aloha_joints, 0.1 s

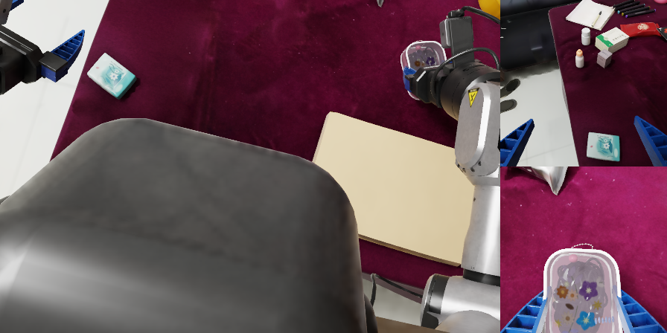R joints -20 -29 0 -87 141 -65 70, 485 -282 62, 52 21 -83, 38 -93 1, 62. L joints 16 14 35 -142 -125 -77 -63, 342 317 238, 80 -21 -57, -26 -97 -1, 102. Camera 90 -53 949, 16 4 -99, 25 -97 0
[0.275, 0.238, 0.616, -2.484, -2.183, -1.336, -1.094, 1.00, -0.353, -0.510, 0.001, -1.510, 2.464, -1.142, 1.225, 0.61]

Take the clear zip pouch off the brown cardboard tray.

[0.275, 0.238, 0.616, -2.484, -2.183, -1.336, -1.094, 1.00, -0.401, -0.479, 0.019, -1.365, 2.466, -1.058, 1.176, 0.50]
